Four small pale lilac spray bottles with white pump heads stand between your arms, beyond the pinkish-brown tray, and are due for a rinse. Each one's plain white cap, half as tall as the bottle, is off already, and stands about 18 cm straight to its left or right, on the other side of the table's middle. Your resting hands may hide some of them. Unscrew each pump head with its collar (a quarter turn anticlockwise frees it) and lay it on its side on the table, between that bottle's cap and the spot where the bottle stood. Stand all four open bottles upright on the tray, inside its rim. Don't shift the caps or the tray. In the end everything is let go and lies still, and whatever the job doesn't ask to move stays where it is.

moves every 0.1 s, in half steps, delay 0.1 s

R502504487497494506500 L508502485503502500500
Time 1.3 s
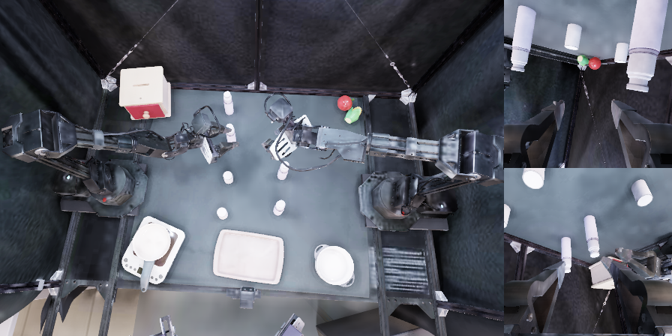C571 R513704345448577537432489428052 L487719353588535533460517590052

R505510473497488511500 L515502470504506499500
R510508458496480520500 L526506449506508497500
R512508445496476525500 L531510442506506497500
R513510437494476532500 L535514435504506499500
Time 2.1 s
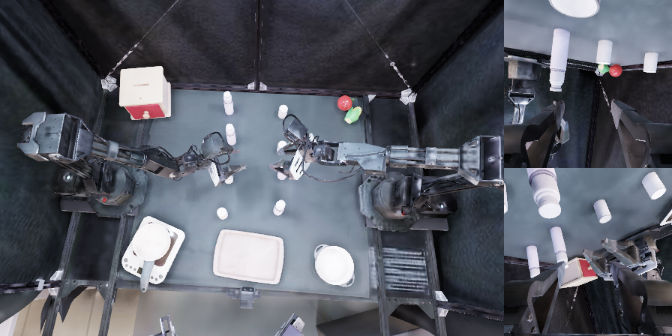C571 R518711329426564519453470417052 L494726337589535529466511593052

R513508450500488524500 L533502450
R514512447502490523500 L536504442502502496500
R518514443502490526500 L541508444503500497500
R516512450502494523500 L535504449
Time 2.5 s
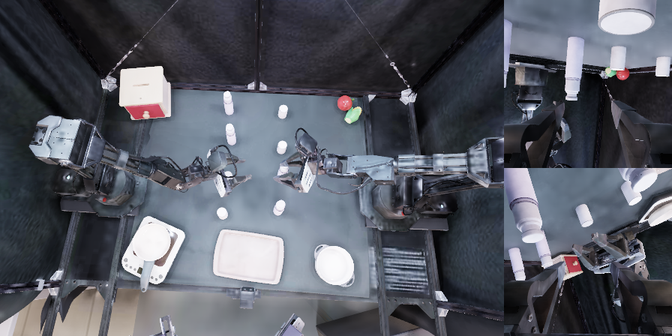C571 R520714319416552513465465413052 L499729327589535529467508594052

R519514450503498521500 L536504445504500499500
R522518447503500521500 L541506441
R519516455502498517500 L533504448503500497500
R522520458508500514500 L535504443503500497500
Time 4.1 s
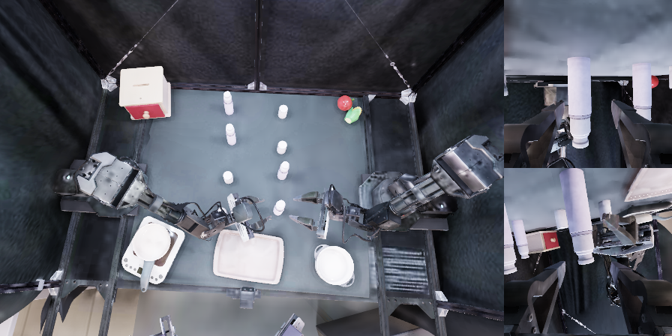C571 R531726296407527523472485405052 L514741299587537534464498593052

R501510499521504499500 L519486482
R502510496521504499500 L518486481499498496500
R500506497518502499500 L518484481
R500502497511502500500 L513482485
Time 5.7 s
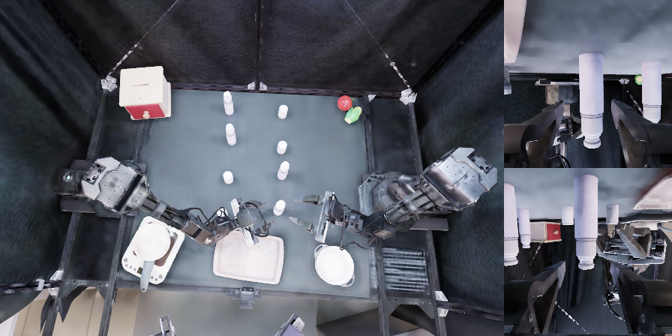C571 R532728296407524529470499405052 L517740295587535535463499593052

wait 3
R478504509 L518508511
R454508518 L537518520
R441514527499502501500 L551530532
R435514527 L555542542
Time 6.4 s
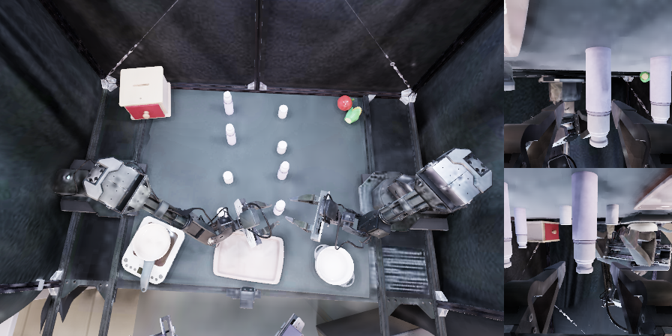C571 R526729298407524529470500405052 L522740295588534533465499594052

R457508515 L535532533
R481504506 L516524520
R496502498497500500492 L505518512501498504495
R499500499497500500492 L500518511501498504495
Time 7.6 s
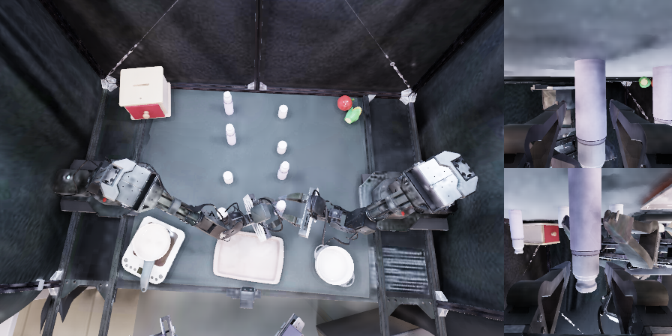C571 R520730299407524529470499405025 L526744300587535535463498593033

R499498501500500500475 L500502500500500500467
R500500500500500500478 L500500500500500500469
R500500500500500500478 L500500500500500500470
R500500503500500500478 L500500500500500500470
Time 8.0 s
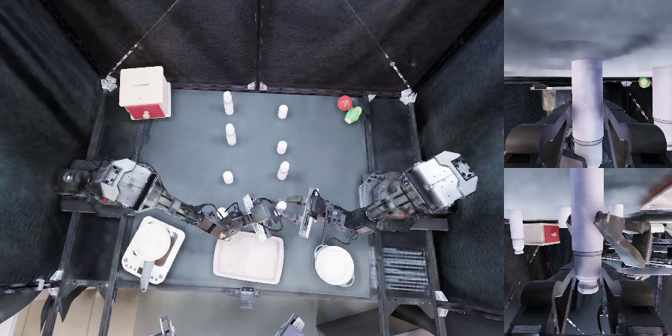C571 R520730299407524529470499405022 L526744300587535535463499593031

R499494499501486501490 L500496497500514500490
R499490496501472501490 L500494497500528500490
R500486494501460501490 L500486494501540501490
R500482494501456501490 L499484493503546500490
R502478493503454503490 L498482489503548500490
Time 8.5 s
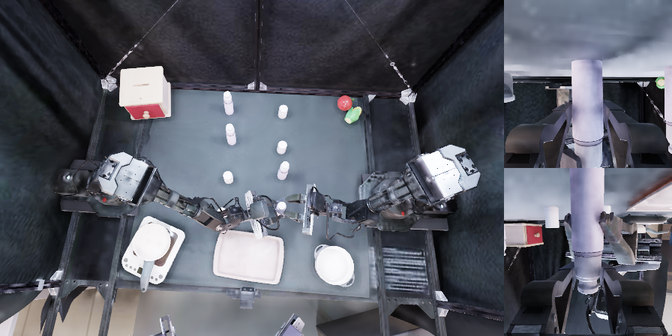C571 R520730298403525509490499400022 L527743299592535516483500598031

R500478492503454503490 L499480487503548500490
R503478489503454503490 L496484484504548502490
R502480487504454502490 L497482481506548500490
R502478487504454504490 L495484480506548500490
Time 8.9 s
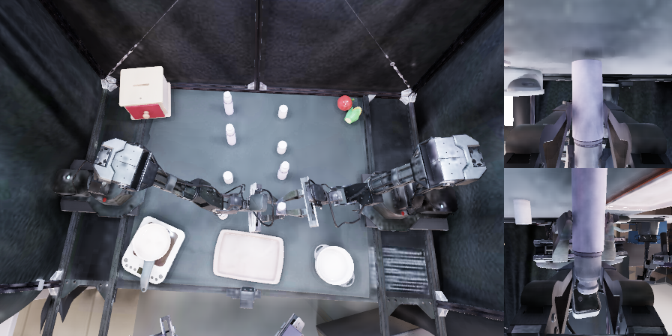C571 R520727296405525481519498402022 L527741297593535490511501599031

R499480484504454504490 L492486477504550499490
R501480483503454503490 L491486476504550499490
R502484479504452502490 L493482471506550497490
R504490480503458500490 L497480470504546496490
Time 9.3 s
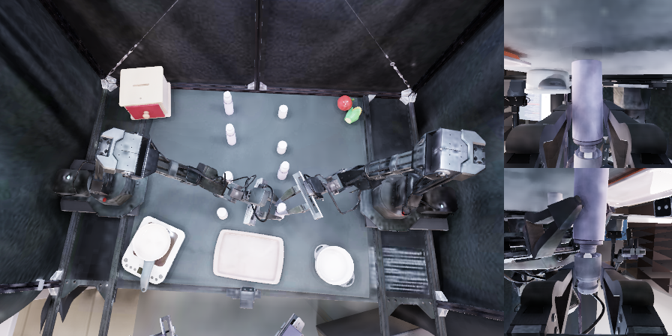C571 R520723293413523456545500411022 L526740294586537464538502593031

R505494482503462500490 L498484472504542496490
R503486489501476499490 L498490477503526497490
R502480496499490499490 L499492484503514497490
R501476499 L500494489500506497490
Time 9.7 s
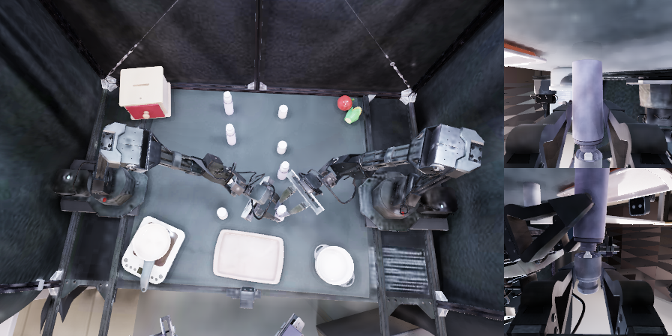C571 R520721291421523443559500419022 L525739292579537451553500585031

R501478499 L500496489
R503480500 L500496489
R500480503 L502496490
R497480503 L503494492
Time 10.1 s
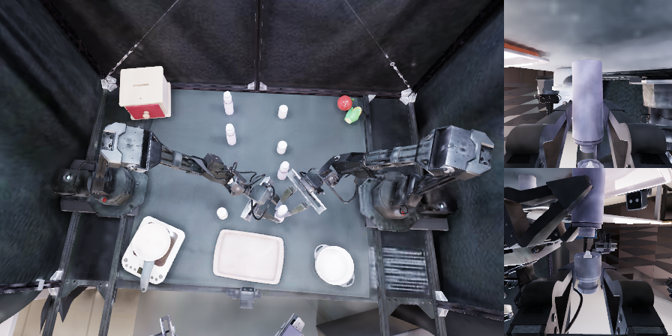C571 R521718290422524442559500420022 L525739292579536450554500584031

R497480503 L502498493
R496480504 L502498496
R496486504 L500496497
R496492504 L501498499
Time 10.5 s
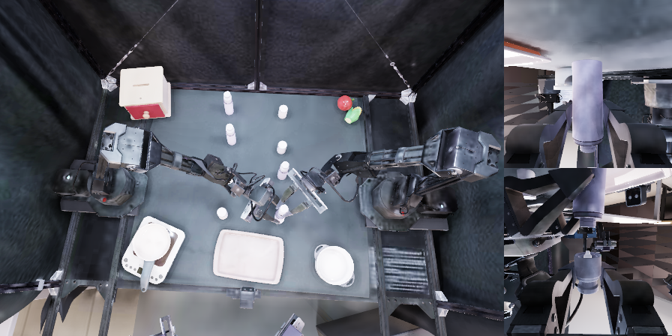C571 R521715290422524442560500420022 L525738291578536450554500584031

R497494503
R496494504
R496494504
R496494504
R496496504
R497498503
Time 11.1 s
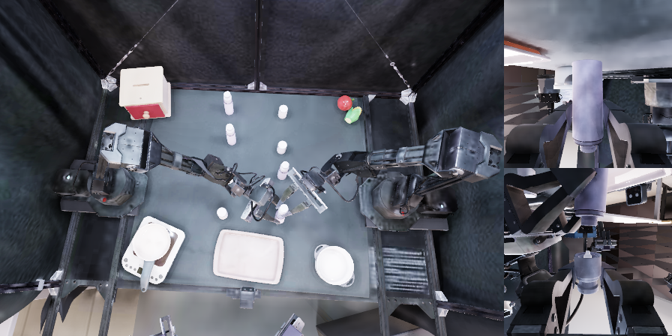C571 R520715291422523442559500419022 L525738291579536449554500584031

hold
hold
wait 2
R500500506509508498490 L490502493500496500490
R501502513519516497490 L482506484501494501490
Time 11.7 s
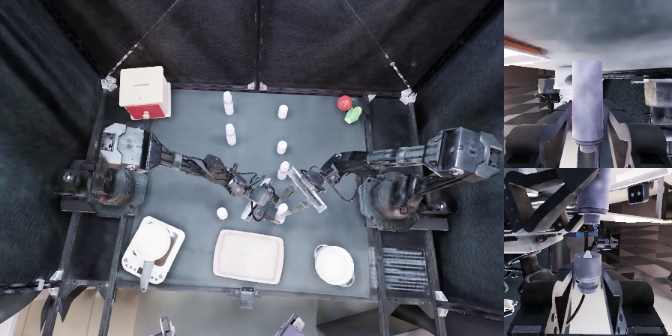C571 R520714292420524445557501418022 L526738291579535450553500585031

R501506513526524493490 L471504472501492501490
R504518507527526486490 L463496466501490501490
R504532504528528480490 L463488466500486500490
R503538506528528477490 L466484466497484500490
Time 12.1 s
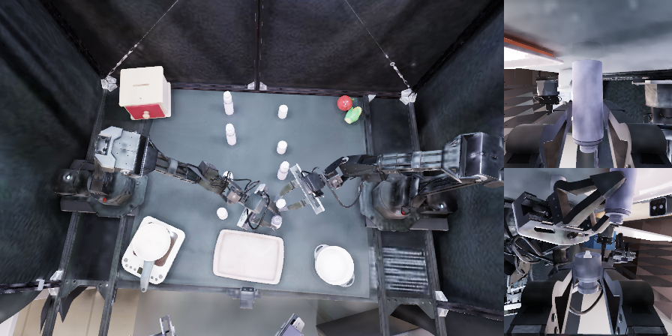C571 R518715296414536464543513411022 L521739285582536455548498587031

R497546506525526471490 L468484462499482501490
R490550504524524470490 L471484459499482501490
R479548503523522468490 L476488459499484501490
R474552502520520465490 L481490455499486501490
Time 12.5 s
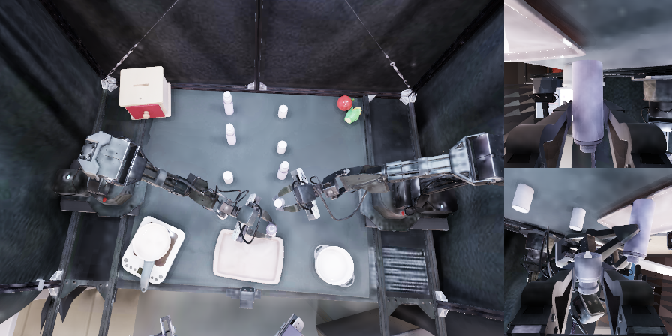C571 R517722298418555485531521407022 L517736277586536464540498592031

R470554500516518461490 L485496457500486503490
R467554500514514460490 L488498454500486503490
R465552497513508455490 L492498453499486501490
R466552493506506454490 L499494452497488500490
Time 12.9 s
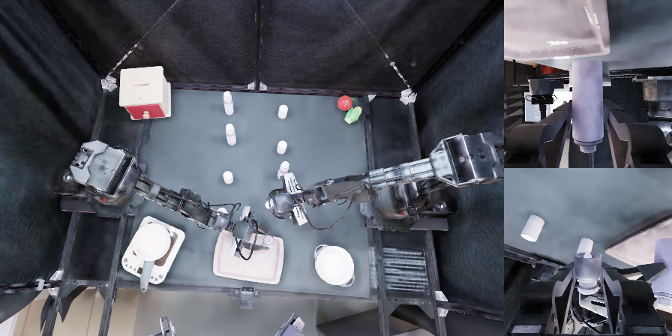C571 R511732300433574500528525407022 L515735269588537471532498595031

R466550490501506453490 L501502453499488501490
R468548489499502455490 L502510455499488501490
R471546489498496453490 L505514458499488501490
R471542492496496455490 L503514459499488501490
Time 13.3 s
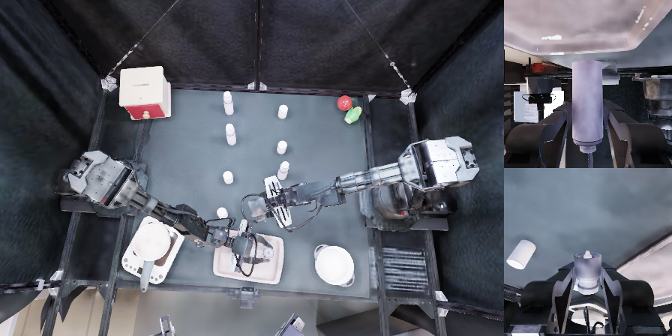C571 R505740298456590501533517407022 L516736260590537477526498597031

R473538495496496455490 L504516463499488501490
R477534499497496459490 L503516468501490501490
R486522502498496472490 L504510480500494500490
R490516501500496476490 L503512486500494500490
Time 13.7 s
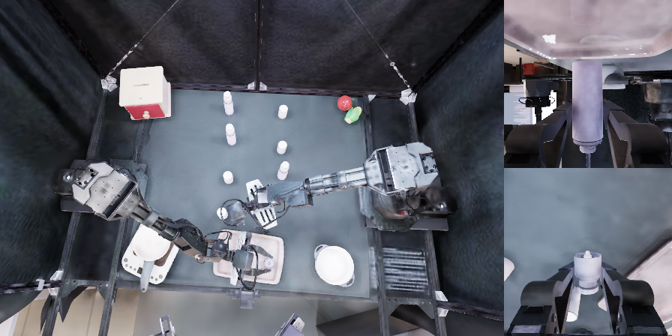C571 R502747297480598498537506407022 L516738254591538482520499598031

R493514501501494475490 L505516493
R494512503501494475490 L503514492
R496508501501496483490 L500512492
R499508501503498486490 L502510496
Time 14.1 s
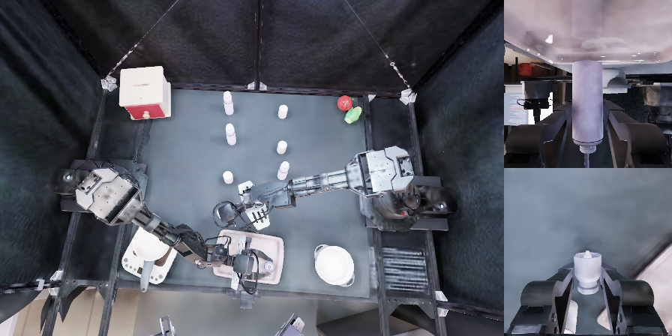C571 R501751297495600498539500408022 L516740252591538484518500598031

R499508501505498487490 L501514499
R500508500506498486490 L501518501
R500506500508498488490 L501516501
R499500499506498495490 L501510499
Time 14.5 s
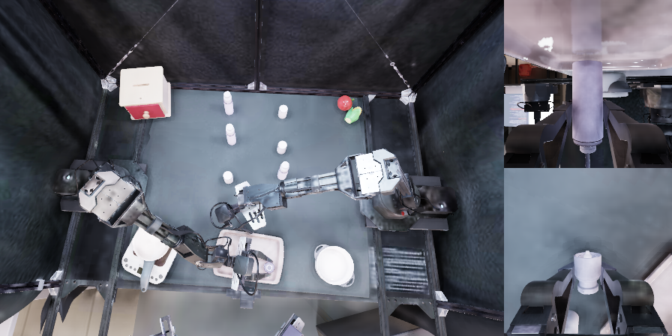C571 R501753299503600500539499408022 L516742252591538484518499598031

R497494494 L503504500
R498492491
R499492490
R499492493
R499492493
R497492494
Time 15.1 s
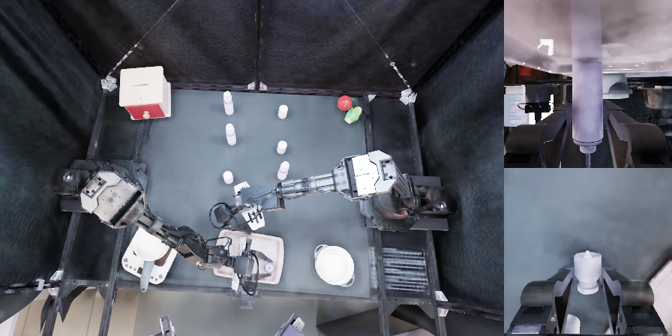C571 R501754298505600501539500408022 L516743252591538484518498598031

R497494497
R499492499
R500496500
R499496499
R500494500
R500494500
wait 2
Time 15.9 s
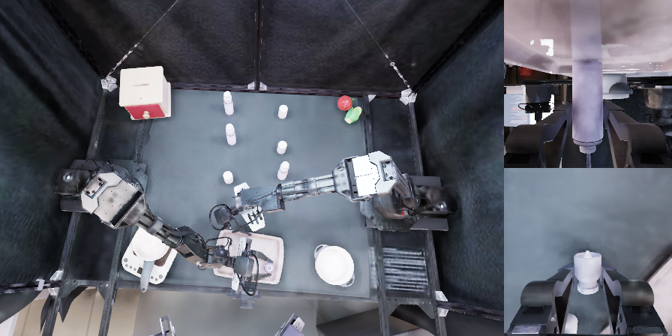C571 R501753298504600502540500408022 L516743252591537484518498598031

hold
hold
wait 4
R500502500499500499514 L500500500500498500514
R500502500499500499511 L500500500500498500511
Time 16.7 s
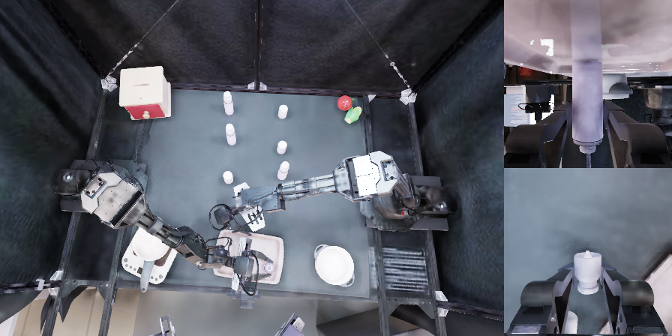C571 R501753298504600502540500408023 L516743252591537484518499598031

R500502500500498500509 L499502501501498501509
hold
hold
L497502497
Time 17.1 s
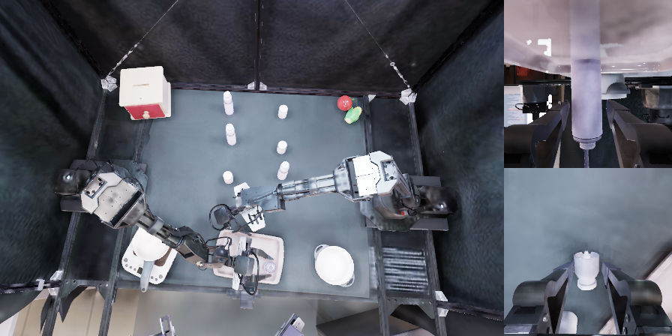C571 R501753298504600502540500408032 L517743253591538485517498599040

R497484500495500510519 L485494498500502500511
R497472500492500518519 L470490500500502500511
R497450500486500529511 L452480506500502500506
R498438504484502536500 L440468512
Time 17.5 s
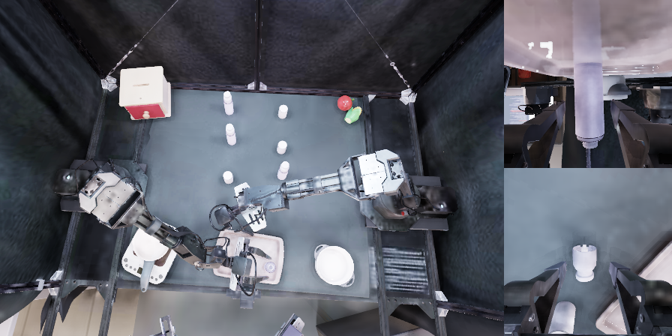C571 R500748296494600497542500409050 L513743253591538484518497598050

R509442513486508538500 L448468526497496500500
R519452518487514536500 L457474539497494500500
R532468520490520536500 L473484560499490501500
R539474521491522535500 L484488572499488501500
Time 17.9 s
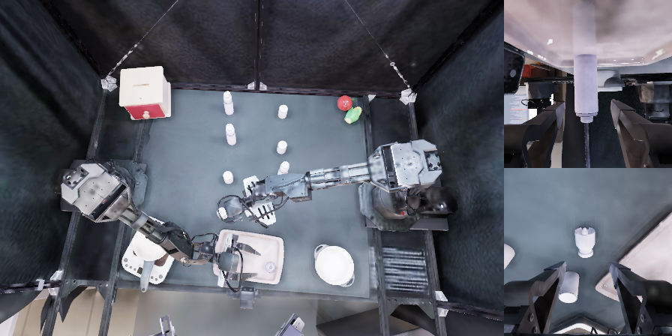C571 R502738297470595490537502407050 L505738256591538485517498599050

R547482525493524534500 L499490585500484500500
R551490526493528534500 L506496598501482501500
R555494531493530534500 L511496598501482501500
R557500529493528531500 L514500601500480503500
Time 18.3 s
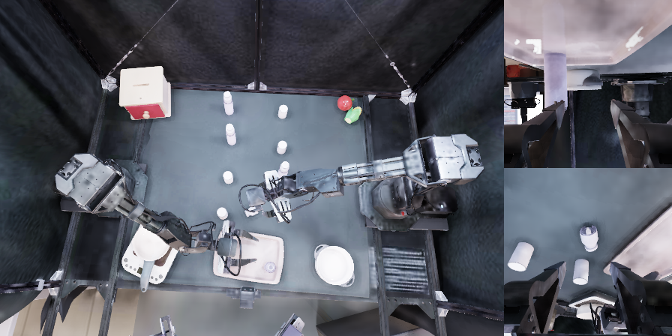C571 R509733300448585493522506403050 L506737269592539493509497600050

R543508526494520520500 L508502574499486501500
R543510526494520520500 L508502574499486501500
R548512529493524522500 L509504578500484500500
R543512526495520515500 L511502574500484500500
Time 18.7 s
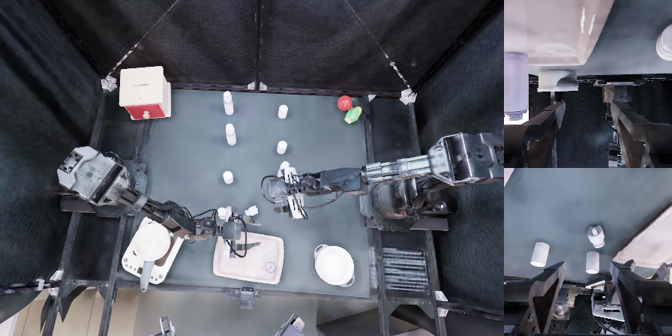C571 R516731304433575497510505401050 L508738281592539500501498600050

R544514527494522517500 L512502581500484500500
R550516530494524520500 L512506584501484501500
R543516529495522518500 L511506574501486501500
R544516530495522518500 L512506578500484500500
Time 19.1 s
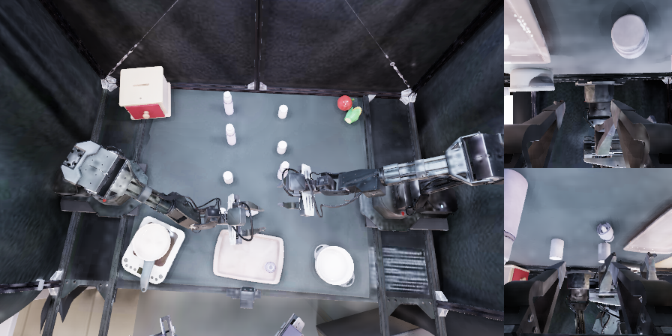C571 R523729308423564503498502400050 L512737293592538508493497600050

R548516535495524521500 L514510583499482501500
R541516530495520515500 L511512571499484501500
R540516534496520517500 L515512576500484500500
R541516539498524521500 L519510580500482500500
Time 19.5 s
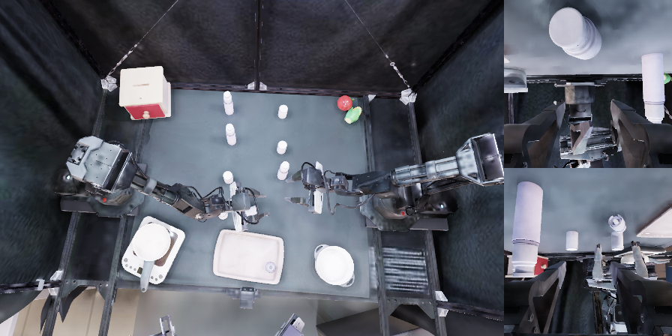C571 R528728312416553511486498401050 L514738303591538515485497599050

R534518534499518514500 L516506567499484499500
R530518535502518514500 L515506570499484499500
R527520538504518516500 L516506567500486497500
R524518535504518513500 L512506560500488497500
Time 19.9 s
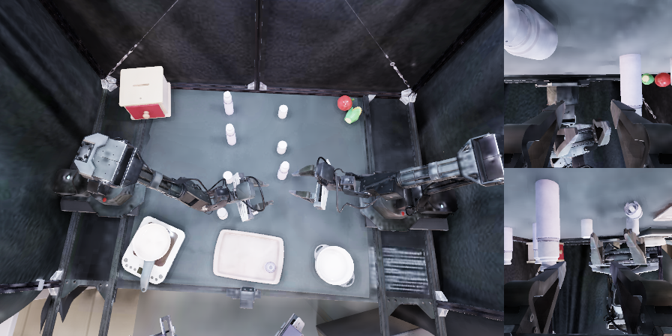C571 R532726318410539521476496403050 L517739314590537522477497597050

R521518532504516510500 L512506557499488499500
R519520529504512507500 L511504550499488499500
R516522526504510504500 L508504544499490499500
R516522523504510502500 L505504541499490499500
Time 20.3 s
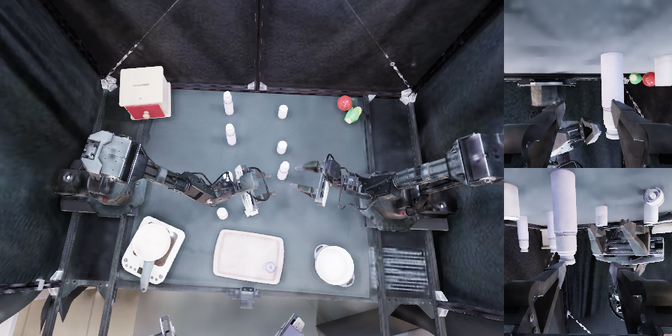C571 R533725323409529529469496405050 L519739321589536526472498596050

R516524518503508497500 L503506533500492500500
R515524516503506497500 L503502527500494500500
R514526515503506497500 L503504527500494500500
R512524516501506499500 L503504530500494500500
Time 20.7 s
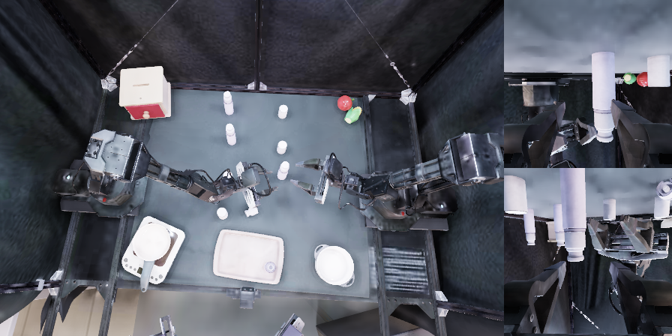C571 R533725325409524532466498406050 L520739324589536529470498595050

R513524518501506499500 L503504533500492500500
R515524519503508497500 L503504533499492499500
R515526513502506496500 L502504523
R514526506500504494500 L499504517
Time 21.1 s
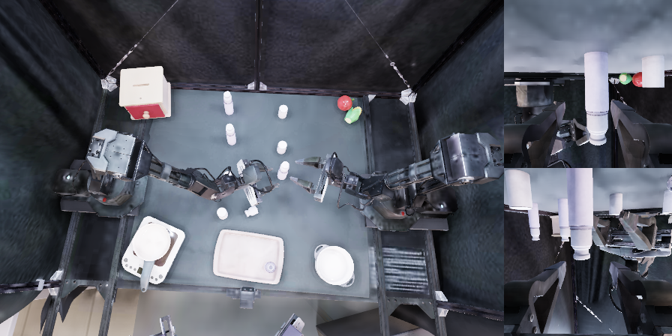C571 R534724327409520536463498407050 L521740326588535531468498595050

R514526503499502493500 L499502514
R513526502498500491500 L499502514
R513526502498500491500 L499500514
R510522502499500493500 L498504510
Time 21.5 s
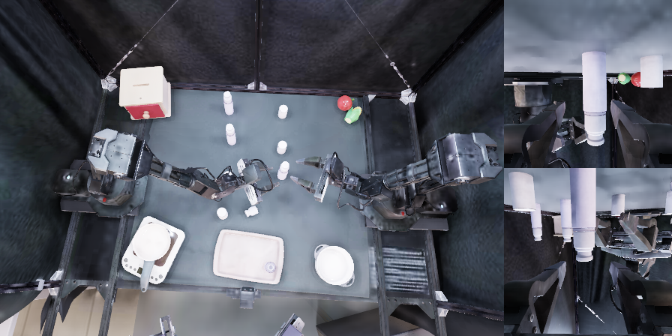C571 R534726327409522536463498407050 L521740327588535531467499594050

R507514505 L498502507
R504506502 L498502504
hold
hold
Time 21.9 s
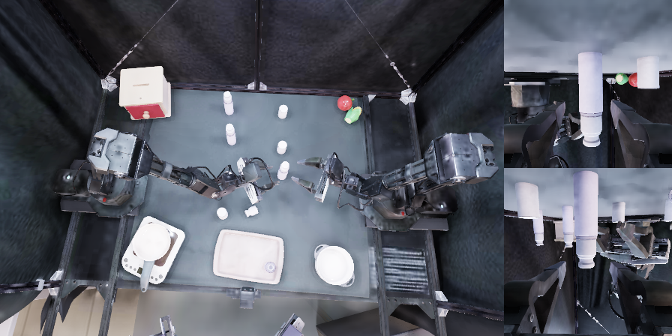C571 R535728327410523536463499407050 L521740328588535532466499594050

hold
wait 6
R478506509 L520508506
R458510517 L539516513
R441512524 L554522521
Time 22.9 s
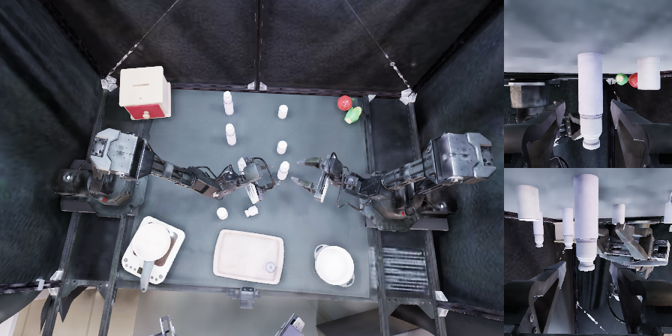C571 R533729329410525536463499407050 L523741329588535532466499594050

R434508526 L560522524
R453506516 L540514514
R473500506 L520504504
R486494502500500503493 L509498498
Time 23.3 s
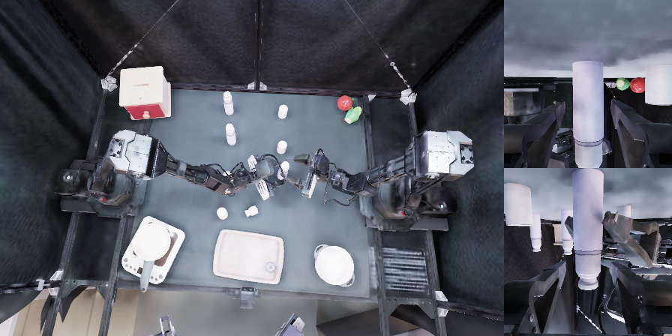C571 R526731332410525536463499407050 L530744332588536532466500594050

R489494502500500503493 L506498497
R489494502503500503495 L504498499
R489492502 L504498499
R492494500
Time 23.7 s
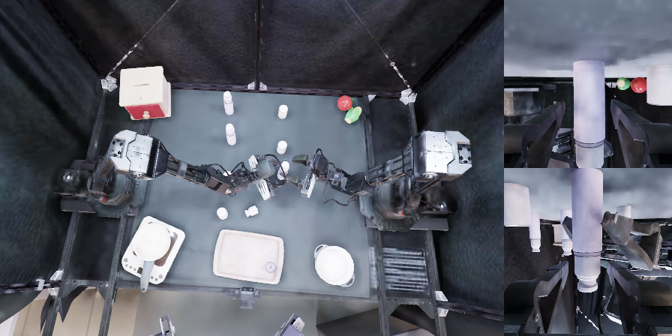C571 R525731332410524536463499407044 L531744332588535532466499594050

R496496498
R497498500500500500494 L501500499501500501494
R499498499500500500494 L500500500501500501494
R500498500500500500460 L500500497500500500460
